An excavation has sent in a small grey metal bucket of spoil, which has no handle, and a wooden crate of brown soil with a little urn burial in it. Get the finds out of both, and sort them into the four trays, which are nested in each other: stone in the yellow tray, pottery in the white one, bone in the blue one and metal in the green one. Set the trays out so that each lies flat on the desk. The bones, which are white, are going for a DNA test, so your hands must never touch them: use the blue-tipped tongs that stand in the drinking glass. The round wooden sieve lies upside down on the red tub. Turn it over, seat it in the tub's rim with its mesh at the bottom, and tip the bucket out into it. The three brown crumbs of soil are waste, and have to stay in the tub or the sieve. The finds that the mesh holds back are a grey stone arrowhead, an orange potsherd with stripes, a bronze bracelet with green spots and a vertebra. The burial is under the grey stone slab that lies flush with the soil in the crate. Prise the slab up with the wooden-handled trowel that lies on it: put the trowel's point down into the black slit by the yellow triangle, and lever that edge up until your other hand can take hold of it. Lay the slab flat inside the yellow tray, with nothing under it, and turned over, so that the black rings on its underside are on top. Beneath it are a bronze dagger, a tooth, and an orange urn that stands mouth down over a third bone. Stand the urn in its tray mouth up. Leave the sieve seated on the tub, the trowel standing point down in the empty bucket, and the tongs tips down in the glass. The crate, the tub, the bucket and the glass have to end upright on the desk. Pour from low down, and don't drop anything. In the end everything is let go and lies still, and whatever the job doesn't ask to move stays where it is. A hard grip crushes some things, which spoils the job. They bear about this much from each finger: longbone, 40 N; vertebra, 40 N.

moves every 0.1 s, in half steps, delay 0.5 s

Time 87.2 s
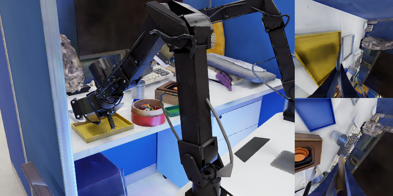C520 R507569539445573541424436512017 L457592466461562568465422552006

R462548499496500479490
R457558499497500475490
R467554501497502477490
R476554501496502478490 L498514501499502498495
R479554502496502479490 L498528501
R489542501498502483490 L497530499498502501495
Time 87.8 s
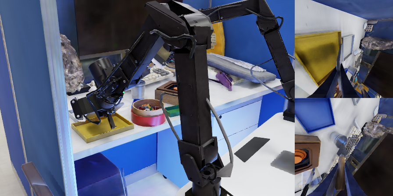C520 R503572540448575540422439512017 L457592466461562568465422552006

R498528496498502487490 L499526498
R501506497500502496526 L500514500498502501540
R504502498499500498526 L502508499500502500540
R504502498499500498520 L501506497499500498540
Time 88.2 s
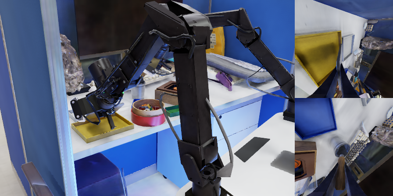C520 R495582540458582538414450513017 L457593467462562568465422552006

L501506497499500498540
L502508495497500499538
R504502500 L502508495497500499523
L502508495497498499508
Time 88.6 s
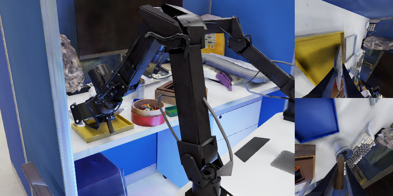C520 R494586540463585537411456514030 L456597467462562568466422553026

L501506497
L499504498
hold
R509478491 L507502488
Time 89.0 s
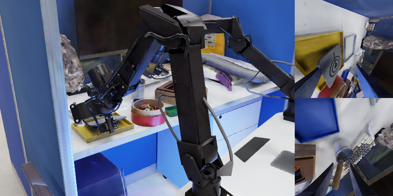C520 R494586540463585537411456514041 L456596467463562569467421552083

R520458481 L515502477
R520432477503500505500 L515486477503500501500
R514418479504502512500 L511470481506500504500
R513420485504502512500 L512468483507502505500
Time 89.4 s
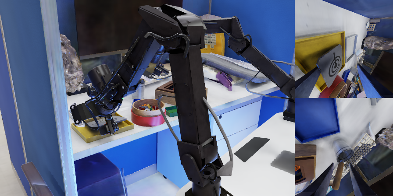C520 R494586540464586537411456514041 L456597467462562568466422553087

R522444496493510508500 L519454497513508503500
R532464502483518506500 L523436511521512501500
R526482503482516504500 L521444514518512500500
R531496505479520502500 L531462518521516492500
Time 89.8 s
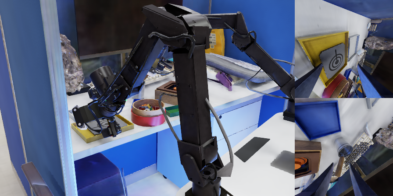C520 R497579537463585537411455513041 L459597463462563568466422553087

R538506504471524501500 L545472523523524484500
R547514506466528499500 L553468530528530480500
R547518506466530499500 L554464531530530480500
R547524506466530499500 L554464531530528480500
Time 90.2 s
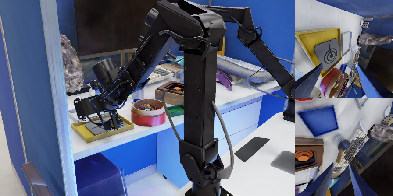C520 R501570537462585536415453521041 L461588463463556575469417547087

R546526502466528499500 L554466531530530479500
R546528502466528499500 L553466530530530479500
R546530502466528499500 L554466529530530479500
R544532503466530499500 L557464530530530479500
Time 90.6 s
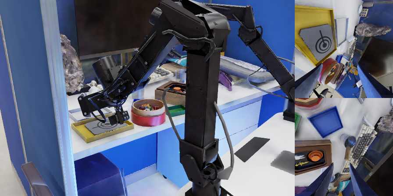C520 R509572539468591527419459542041 L469582467479547586467414539087

R542534504466530499500 L557464530530530479500
R541534502464528500500 L556464528532530480500
R540534500467528501500 L554464524530530480500
R522518500479518502500 L537472515521522488500
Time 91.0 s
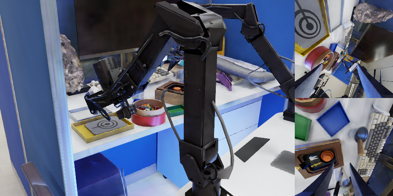C520 R519578541474596513428472564041 L477577472499532595461413529087

R514512497481514503500 L533472513517518489500
R513512496481512503500 L532476515517518489500
R517516498483514502500 L535476516519518488500
R512510501487510502500 L525480510514514493500
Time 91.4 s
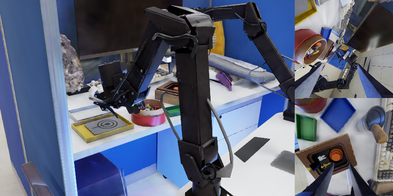C520 R528586542478598498442489580041 L487572478519513597454414521087

R501500497493504504500 L520482508513512494500
R496496493 L517484507511510495500
R496496493 L519486506509510496500
R495494494 L518486505509510496500
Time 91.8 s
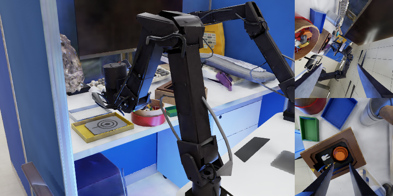C520 R533590542478597489450499587041 L493568481530501595449415517087

R496494496 L518488505509510496500
R496494496 L519488506508510494500
R496494496 L513490505505506497500
R496496497 L507492501
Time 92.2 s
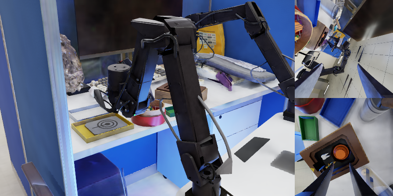C520 R534591543478597486453502588041 L496566483536493593447417514087

L504496500
L504496500
L504496500
L503496501
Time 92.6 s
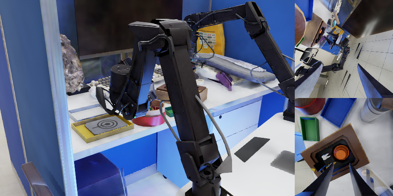C520 R534591542477596486453502588041 L498564484540487591445418513087

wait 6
R497516495
R493526490
R489532487
R493520495
R496520500
R496520502
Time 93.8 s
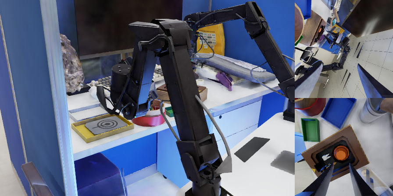C520 R534591542477596485453502588041 L499564484541487590445418513087

R496522502
R496524500
R496526500
R496526500
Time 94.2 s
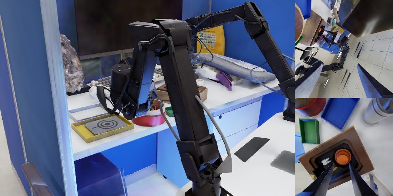C520 R532594540477596485453502588041 L499564484541487590445418513087

R498524501
R499518503499500498460
R501514502501500497460
R501510502501500497470
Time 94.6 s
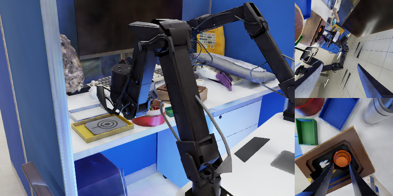C520 R531597540476596486453501588041 L499564484541487590445418513087

R501510502501500497470
R501510502501500497470
R501510502
R502510504
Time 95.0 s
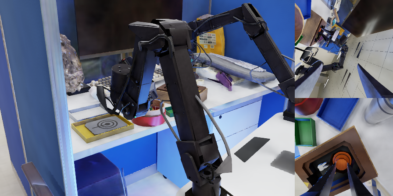C520 R531599540476596485453502588030 L499564484541487590445418513087

R501510502
R501508502
R501508502
R502508504
R501508502
R501508502
R501508502
R501508502
R501508502
R501508502
R501508502
R501486502504500503490
R503464501506500508490
R501422497508500516490
R497384495510500524490
R486384476498500532490
R480406459484498535490
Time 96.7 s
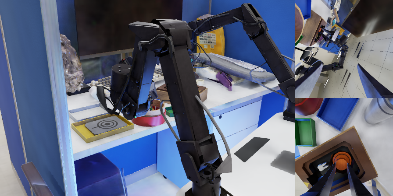C520 R531599540476596485453502588030 L499564484541487590445418513087

R472436444472496534490
R470448444469496533477
R467456443467496532500
R466456441467496532500
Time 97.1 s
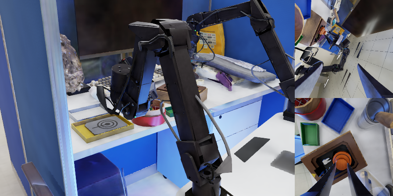C520 R531587539468594491453493588030 L499564484541487590445418513087

R500500500500500500500
R500500500500500500500
hold
R496488488494498505500
